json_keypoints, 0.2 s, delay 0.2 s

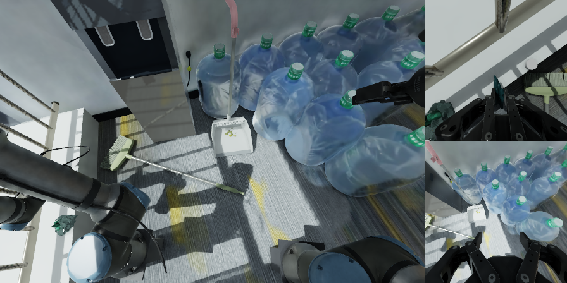R 381 -375 726, 49 1 -87, 2 -100 0, 88. L 265 752 213, 5 20 -98, 97 -26 0, 24. Camera 75 -31 1065, 47 7 -88, 7 -100 -5
{"right": {"points": [322.0, -375.5, 831.1, 379.9, -320.8, 726.5, 381.6, -428.3, 726.5]}, "left": {"points": [259.2, 727.7, 330.1, 286.7, 746.4, 212.8, 244.2, 757.7, 212.8]}}

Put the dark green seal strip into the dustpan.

{"left": {"points": [288.6, 652.1, 343.7, 305.4, 673.0, 226.3, 286.2, 679.0, 226.3]}}
